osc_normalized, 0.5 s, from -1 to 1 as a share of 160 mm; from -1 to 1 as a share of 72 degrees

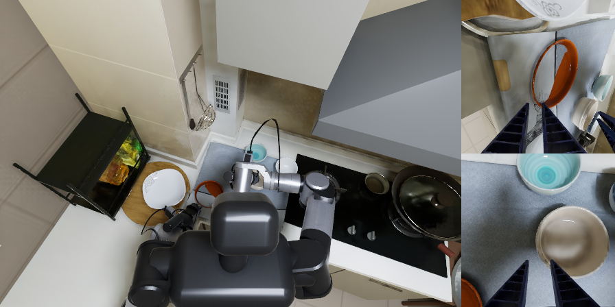R 439 -86 92, 49 -14 -86, -21 -98 3, 29. L 291 137 59, 63 -26 -73, 68 -27 68, 18. Camera -93 18 1225, 51 -2 -86, -1 -100 2

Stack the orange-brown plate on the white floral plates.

[0.000, 0.000, 0.000, 0.000, 0.000, 0.000, 0.41, 0.091, -0.031, -0.108, 0.003, 0.008, -0.005, 0.63]
